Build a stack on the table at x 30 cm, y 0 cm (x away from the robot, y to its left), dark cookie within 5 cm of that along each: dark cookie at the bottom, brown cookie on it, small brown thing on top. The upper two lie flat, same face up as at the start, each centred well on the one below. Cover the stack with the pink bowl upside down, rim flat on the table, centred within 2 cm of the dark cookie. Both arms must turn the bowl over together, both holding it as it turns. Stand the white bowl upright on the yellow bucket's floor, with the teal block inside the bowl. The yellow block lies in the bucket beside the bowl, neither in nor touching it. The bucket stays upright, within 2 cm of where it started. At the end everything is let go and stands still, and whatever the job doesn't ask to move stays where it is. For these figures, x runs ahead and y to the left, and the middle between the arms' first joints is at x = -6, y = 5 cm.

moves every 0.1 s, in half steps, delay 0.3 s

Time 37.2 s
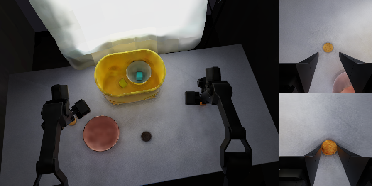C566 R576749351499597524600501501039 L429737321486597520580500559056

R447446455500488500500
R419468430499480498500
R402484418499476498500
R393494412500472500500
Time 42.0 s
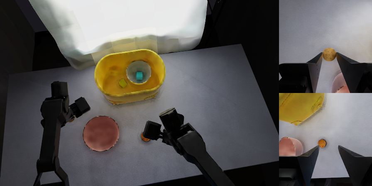C566 R526726306474589536590536477050 L430733323486597521583500556035

R542472496495564541500 L635498458497564500500
R541472495494564542500 L638500461500564500500
R544470495495562544495 L635502458500566500500
R544470495495562544495 L634502459500566500500
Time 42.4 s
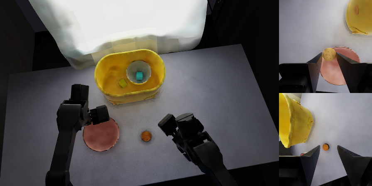C566 R535720305471583548558555440047 L454724315495597523597500522035

R541472495494560546500 L634508459500566500500
R542472496496560545500 L634514459500564500500
R542470496497558550494 L616524465501556502500
R544470495497558550495 L598532471502546499500
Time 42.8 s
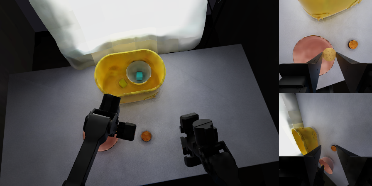C566 R543714304471576558509563423041 L480724307506597523597499477035

R539470496499552546500 L562534479500528500500
R532476496498544541500 L539530486500516500500
R526482498500532530500 L516520495500506500500
R518486497499522523500 L506508498
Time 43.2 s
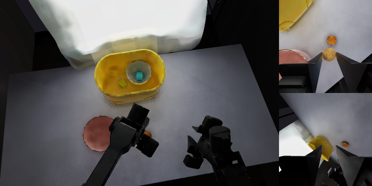C566 R551709304473568568457555428037 L502729301515597520583499444035

R506492498500510510500
R503494500
R500496500
hold
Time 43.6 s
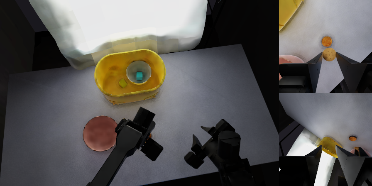C566 R556706303476563573434544440037 L505732299516597520580499440035

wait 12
L508514514
L517528527
L520540540
L522546541
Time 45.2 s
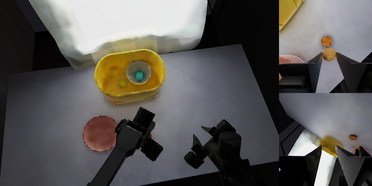C566 R556705303476563574433544440037 L505732300516597520580499440035

L516540528
L509534516
L502522506
L501518502
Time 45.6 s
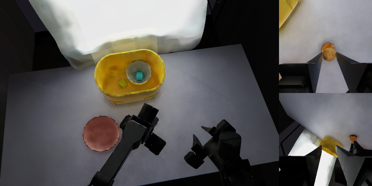C566 R556705303476563574433544440037 L509740306516597519580499440035

L501508502
L500504500
L500502500500500500518
L498500501500500500518
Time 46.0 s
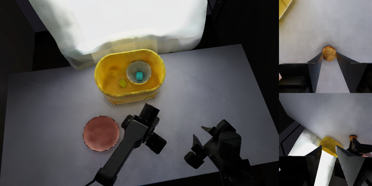C566 R556705303476563574433544440037 L510744308516597520580499440035

L500500500498500501510
hold
R479504498500494503500 L496480498
R456508495499488506500 L496460495
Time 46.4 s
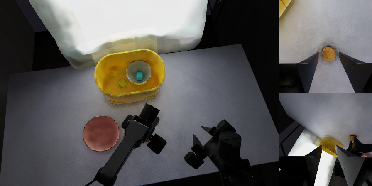C566 R556705303476563574433544440037 L510744308516597519580499440054

R425518488498480507500 L469432495497496500500
R402518488497472510500 L443418497497490500500
R382524485495466511500 L406430497492480499495
R374524484494466512500 L380454499486474498495
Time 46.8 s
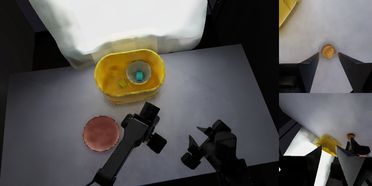C566 R550706302471563572436543437037 L509739307515597519580499440052

R364524481493466510500 L366478499480470497494
R365526482493468510500 L364490501480470497500
R368522483493470510500 L366496499481468494495
R368524483492472509500 L364502498480468493500
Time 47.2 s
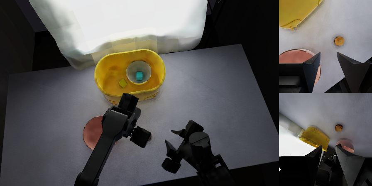C566 R527711299451562561449536422037 L489727307513598514588494453045

R367522481492474509500 L376504500482468493494
R367520481492476509500 L388502500488470494500
R367522484490478510500 L417504499491478494500
R367522484490478510500 L440504499495486496500
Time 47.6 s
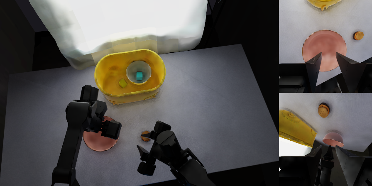C566 R500716296436562546464529411037 L462726307515599504596486475039

R381520483490482507500 L474502502497494500500
R395520485491486504500 L493500500
R420514489494490502500
R442510493497492502500
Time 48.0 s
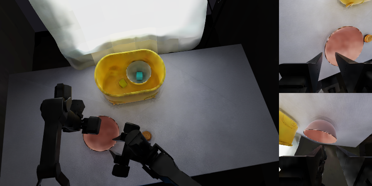C566 R473721292426560531477521405037 L447726308518598501598482490035

R473506497
R493502500
hold
hold
